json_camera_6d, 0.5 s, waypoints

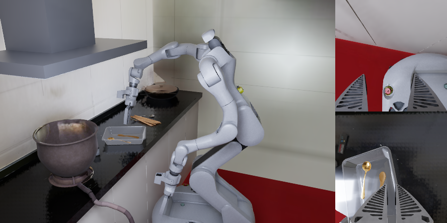R -279 70 1997, -19 98 9, 16 -6 99, 21. L -27 556 1736, -26 89 37, 17 -33 93, 119. Base. Camera 832, 0 -94 -34
{"right": {"position": [-0.279, 0.070, 1.997], "rotation": [-0.968, -0.205, 0.143, 0.158, -0.057, 0.986], "gripper": 0.021}, "left": {"position": [-0.027, 0.556, 1.736], "rotation": [-0.950, -0.303, 0.069, 0.173, -0.331, 0.928], "gripper": 0.119}, "base": [0.000, 0.000, 0.000]}

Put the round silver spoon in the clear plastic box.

{"right": {"position": [-0.270, 0.047, 2.120], "rotation": [-0.980, -0.184, -0.080, -0.044, -0.193, 0.980], "gripper": 0.021}, "left": {"position": [-0.027, 0.556, 1.736], "rotation": [-0.950, -0.304, 0.068, 0.173, -0.331, 0.928], "gripper": 0.119}, "base": [0.000, 0.000, 0.000]}
